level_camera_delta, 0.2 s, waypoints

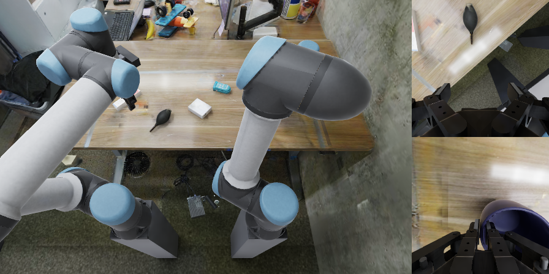R 346 845 692, 1 100 0, -100 1 -8, 8. L -292 623 524, -1 100 -3, 74 -1 -68, 85. Camera 918, -2 86 52, 100 2 0

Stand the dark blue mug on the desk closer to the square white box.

R500504499500500500492 L500500500
